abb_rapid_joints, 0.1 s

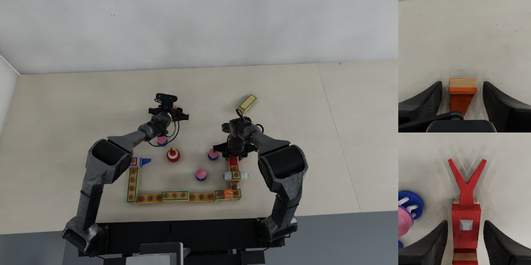R joints 18 109 -57 5 50 16, 272 -204 33, -15 0 -99, -4 -100 1, 45. L joints -34 134 -84 84 14 -97, 503 33 25, 68 -17 -71, -24 -97 0, 51. Camera -40 -48 1013, 40 -3 -92, -5 -100 1
T_ROB_R: MoveAbsJ [17.6,109.3,-57.2,4.8,49.8,16.1], vmax, fine, tool0;
T_ROB_R: g_MoveTo 45.1;
T_ROB_L: MoveAbsJ [-34.1,134.3,-84.4,83.7,13.9,-97.1], vmax, fine, tool0;
T_ROB_L: g_MoveTo 51.2;

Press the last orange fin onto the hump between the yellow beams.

T_ROB_R: MoveAbsJ [17.5,106.1,-59.1,4.7,55.3,16.4], vmax, fine, tool0;
T_ROB_R: g_MoveTo 46.2;
T_ROB_L: g_MoveTo 11.4;
